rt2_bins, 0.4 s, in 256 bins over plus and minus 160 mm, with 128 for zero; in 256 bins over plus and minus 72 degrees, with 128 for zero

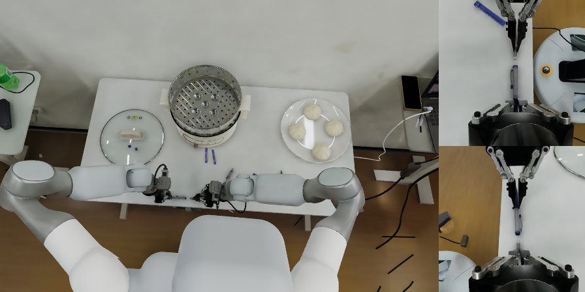R 336 97 9, -1 64 -77, 100 1 0, 5. L 334 198 13, 1 -26 -96, -100 -2 -1, 8. Camera 59 -9 1381, 35 1 -93, 7 -100 1

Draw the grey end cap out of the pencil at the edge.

0 129 128 128 128 127 128 200 128 127 128 128 128 128 255
